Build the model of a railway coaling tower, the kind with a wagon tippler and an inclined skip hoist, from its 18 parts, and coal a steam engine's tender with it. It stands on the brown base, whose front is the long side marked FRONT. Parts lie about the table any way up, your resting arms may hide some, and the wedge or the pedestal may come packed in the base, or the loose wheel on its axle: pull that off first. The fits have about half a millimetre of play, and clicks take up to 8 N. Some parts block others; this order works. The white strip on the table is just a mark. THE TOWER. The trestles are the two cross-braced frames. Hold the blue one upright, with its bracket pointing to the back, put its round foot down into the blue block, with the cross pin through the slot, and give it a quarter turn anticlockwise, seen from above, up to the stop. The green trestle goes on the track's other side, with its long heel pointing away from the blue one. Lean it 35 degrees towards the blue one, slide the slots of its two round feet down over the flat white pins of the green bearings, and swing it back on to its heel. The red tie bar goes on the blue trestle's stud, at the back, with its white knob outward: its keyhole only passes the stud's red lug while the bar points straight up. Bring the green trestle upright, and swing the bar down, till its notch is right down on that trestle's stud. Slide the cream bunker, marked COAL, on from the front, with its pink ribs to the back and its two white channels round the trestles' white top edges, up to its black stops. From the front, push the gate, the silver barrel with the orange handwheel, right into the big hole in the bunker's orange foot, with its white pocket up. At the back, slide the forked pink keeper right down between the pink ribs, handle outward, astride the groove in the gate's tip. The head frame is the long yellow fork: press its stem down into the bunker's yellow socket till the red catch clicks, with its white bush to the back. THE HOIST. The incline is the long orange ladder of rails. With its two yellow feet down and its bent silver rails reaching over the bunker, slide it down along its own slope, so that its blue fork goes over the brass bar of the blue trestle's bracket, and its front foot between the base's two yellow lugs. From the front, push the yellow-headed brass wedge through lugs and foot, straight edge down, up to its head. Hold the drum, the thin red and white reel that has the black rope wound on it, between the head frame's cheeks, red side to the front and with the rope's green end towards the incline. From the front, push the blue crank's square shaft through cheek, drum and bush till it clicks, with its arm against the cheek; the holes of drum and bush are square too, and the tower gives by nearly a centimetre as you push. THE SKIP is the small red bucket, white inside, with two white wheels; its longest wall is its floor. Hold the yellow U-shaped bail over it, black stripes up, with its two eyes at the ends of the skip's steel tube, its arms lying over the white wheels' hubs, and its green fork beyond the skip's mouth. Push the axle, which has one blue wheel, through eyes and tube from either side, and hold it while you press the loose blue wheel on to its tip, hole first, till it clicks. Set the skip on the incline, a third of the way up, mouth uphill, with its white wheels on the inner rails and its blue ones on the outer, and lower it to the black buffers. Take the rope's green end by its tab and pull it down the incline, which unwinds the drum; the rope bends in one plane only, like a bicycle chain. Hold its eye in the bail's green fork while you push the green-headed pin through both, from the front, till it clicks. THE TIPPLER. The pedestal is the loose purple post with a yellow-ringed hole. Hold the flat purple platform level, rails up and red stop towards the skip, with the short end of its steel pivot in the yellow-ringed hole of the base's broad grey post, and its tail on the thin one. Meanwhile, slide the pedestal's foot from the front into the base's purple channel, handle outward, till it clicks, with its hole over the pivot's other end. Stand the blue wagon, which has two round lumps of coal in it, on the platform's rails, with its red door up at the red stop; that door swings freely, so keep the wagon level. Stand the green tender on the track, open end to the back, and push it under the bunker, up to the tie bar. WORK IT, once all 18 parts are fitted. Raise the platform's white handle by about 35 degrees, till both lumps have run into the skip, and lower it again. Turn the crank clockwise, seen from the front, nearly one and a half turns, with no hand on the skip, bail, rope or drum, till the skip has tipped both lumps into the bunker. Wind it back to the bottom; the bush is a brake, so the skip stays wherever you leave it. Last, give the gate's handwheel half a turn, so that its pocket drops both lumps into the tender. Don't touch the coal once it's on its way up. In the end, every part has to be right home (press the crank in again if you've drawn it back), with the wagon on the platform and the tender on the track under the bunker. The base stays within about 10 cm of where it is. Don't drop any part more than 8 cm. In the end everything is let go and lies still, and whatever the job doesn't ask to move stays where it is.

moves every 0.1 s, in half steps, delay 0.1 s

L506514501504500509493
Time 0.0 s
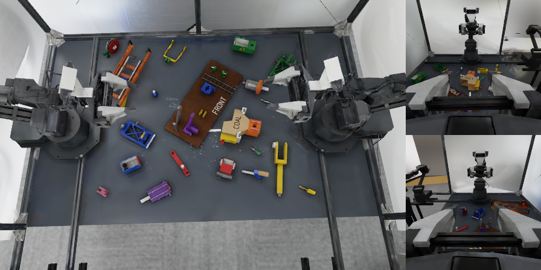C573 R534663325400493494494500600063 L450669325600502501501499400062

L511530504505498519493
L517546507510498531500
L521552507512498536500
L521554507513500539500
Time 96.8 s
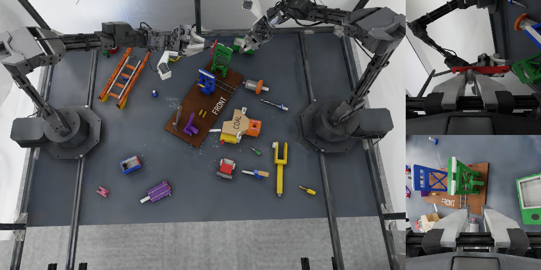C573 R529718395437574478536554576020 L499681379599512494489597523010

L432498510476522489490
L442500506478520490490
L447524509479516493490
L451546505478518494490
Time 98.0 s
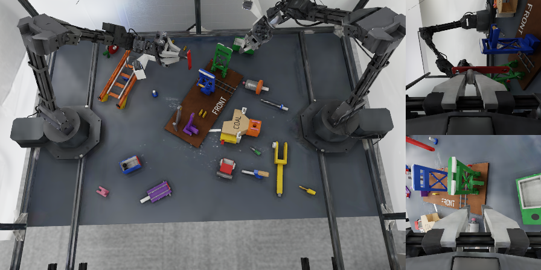C573 R529718395437574478536554576020 L481706381596502472498600503010

L496544495
L497534494
L506520490
L513506489
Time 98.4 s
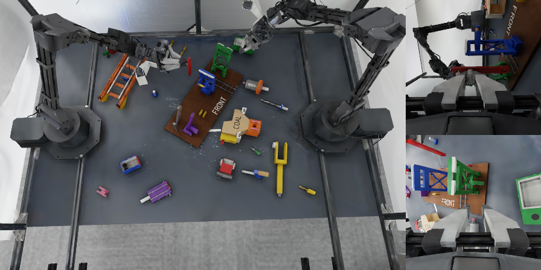C573 R529718395437574478536554576020 L481713381596502472498600502010

L514500487
L517498482
L517498482
L518498485499498497490
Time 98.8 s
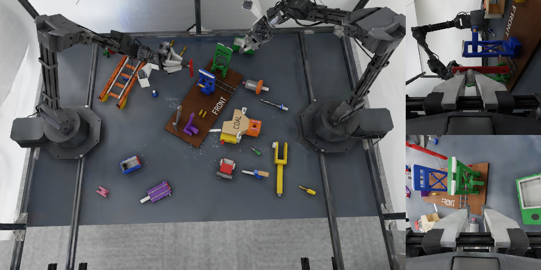C573 R529718395437574478536554576020 L483714380596502473498600501010

L518498485
L511498488
L506498490
L504496493
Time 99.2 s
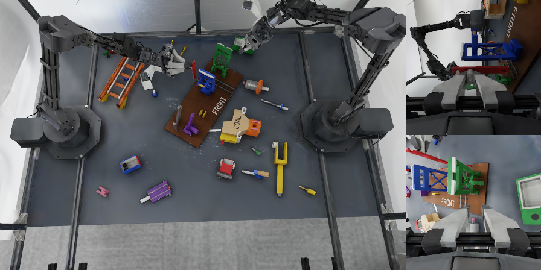C573 R529718395437574478536554576020 L485714379596502473499600502010

L502498492
L502496492
L504494493
L501496494
L500496496
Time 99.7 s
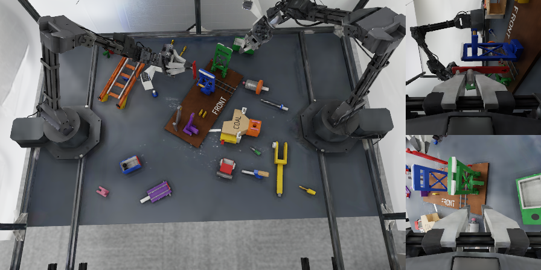C573 R529718395437574478536554576020 L485714378596501474499600501011

L499496497
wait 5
L505496496
L509496491501502498490
L509496491
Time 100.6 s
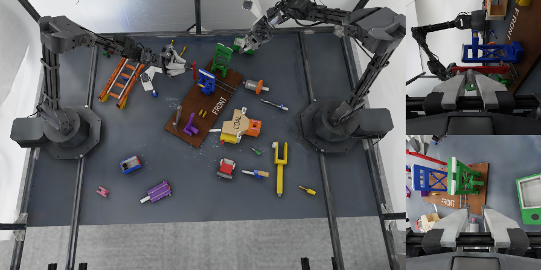C573 R529718395437574478536554576020 L485714377596501473500600501011

L506498497
L503498502
L503498504
L503498504
L503498504
L501496503
L501498503
L503498502
L505496503
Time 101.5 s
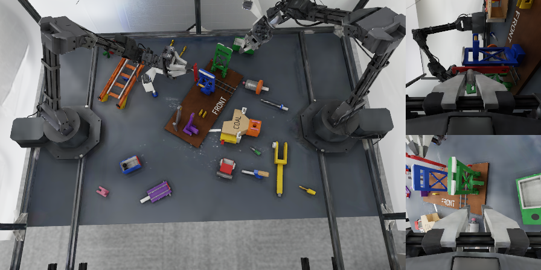C573 R529718395437574478536554576020 L486714376596500473500600501011

L503498502
hold
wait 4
L503502499500498500490
L501504498
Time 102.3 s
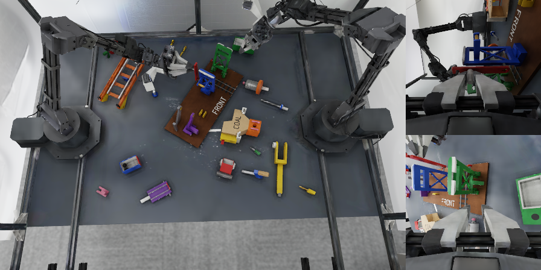C573 R529718395437574478536554576020 L487713377596500473500600501011

hold
hold
hold
hold
L500504500
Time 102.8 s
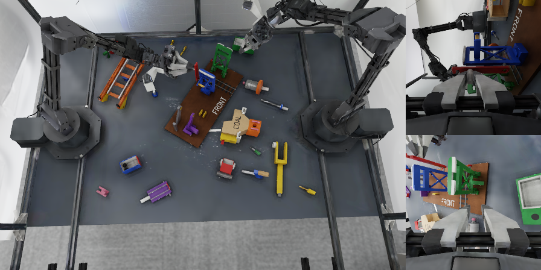C573 R529718395437574478536554576020 L487713377596500473501600502011

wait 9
L501502498
L501500498
L502500497
L503500495
L505500496
L504500497
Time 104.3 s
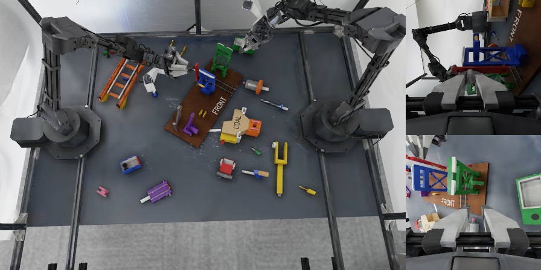C573 R529718395437574478536554576020 L487714376596500473500600501011

L505500498
L506500497
L506500497
L508498498
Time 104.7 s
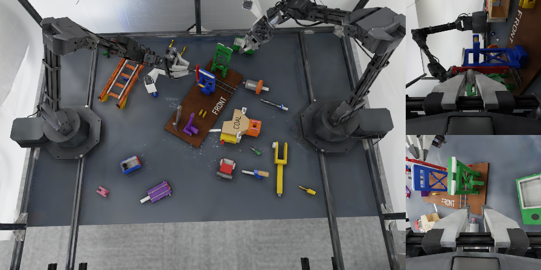C573 R529718395437574478536554576020 L488714375596500473500600501011

L505498498
L505498498
hold
hold
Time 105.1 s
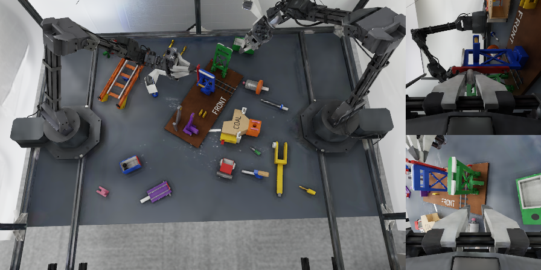C573 R529718395437574478536554576020 L489714375596500474500600501011

hold
L504498505494502503490
L507498508487502507490
L510500515478502511490
L511502518473500515490
L513502518470502517490
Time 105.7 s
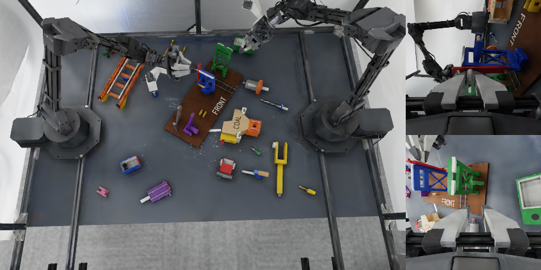C573 R529718395437574478536554576020 L490714377596503473494599488011

L512502520470502517490
L511504518471502518490
L513506518471502518490
L513508518471502518490
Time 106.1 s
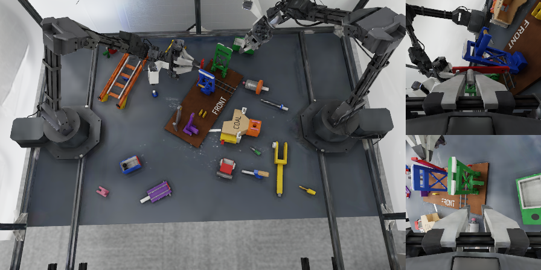C573 R529718395437574478536554576020 L492715380596508472483593469011

L511510518470502520490
L511510518471502518490
L510510515472502517490
L508506511482500511490
